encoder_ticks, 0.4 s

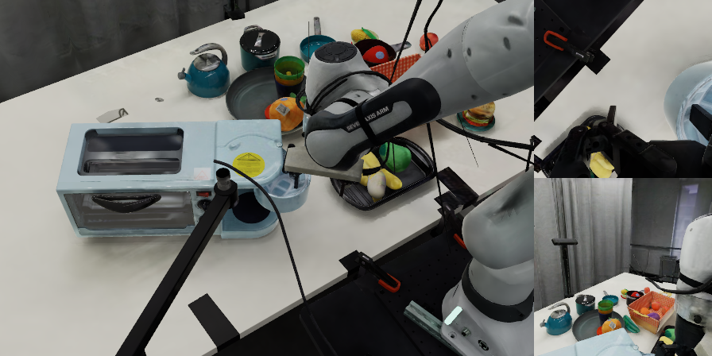R joints -1 -18 29 -159 15 142 56, 335 167 167, -3 3 -100, 67 74 0, 88. Camera -257 637 1125, 54 -32 -78, -50 -86 0
2032,1847,2376,244,2223,3659,2687,88

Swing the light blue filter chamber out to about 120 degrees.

2034,1848,2288,224,2153,3689,2369,88
